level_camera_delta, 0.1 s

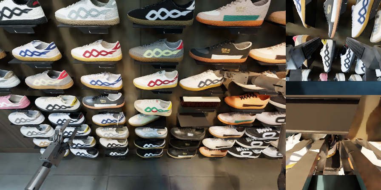R 450 400 651, -4 39 92, 100 -2 5, 14. L -391 634 465, 13 2 99, 16 99 -4, 77. Base. Camera 810, 0 66 75, 100 0 0

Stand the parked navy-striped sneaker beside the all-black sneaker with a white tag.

R501494499500501501486 L500500500500500500502 B500500500
